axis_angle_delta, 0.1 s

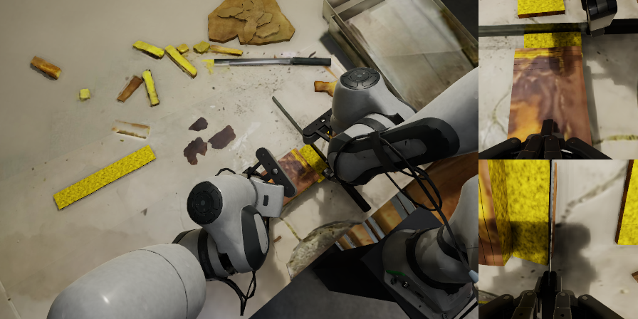R 260 -300 41, -30 6 -95, 2 -100 -7, 17. L 347 -133 58, -3 -49 -87, -100 7 -1, 1. Camera 233 58 943, 24 -19 -95, -61 -79 0

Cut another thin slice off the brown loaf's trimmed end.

right position: 0.1 1.6 1.4; rotation: 0.91 -0.41 -0.01 2.7; gripper: 0.0
left position: -0.2 -0.3 0.2; rotation: -0.30 0.34 0.89 1.6; gripper: 0.0
